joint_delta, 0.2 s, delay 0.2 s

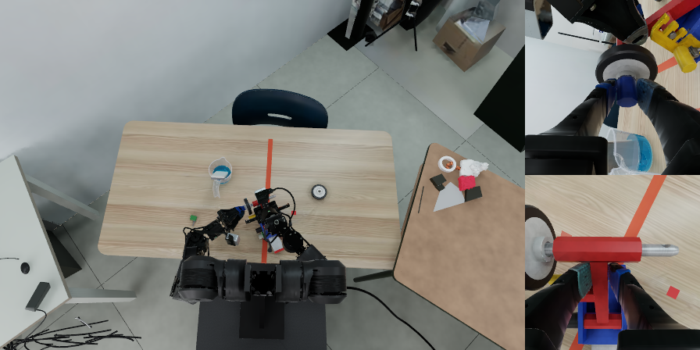R joints 8 10 -44 93 12 -21 -56, 280 8 108, 52 23 -82, 39 -92 -1, 14. L joints 5 -21 11 59 59 25 -56, 261 87 121, 62 -78 -8, -24 -9 -97, 17. Camera -41 -6 1324, 35 1 -94, 2 -100 -1

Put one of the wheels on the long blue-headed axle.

R500500500500500498500486 L492527488500531491504483
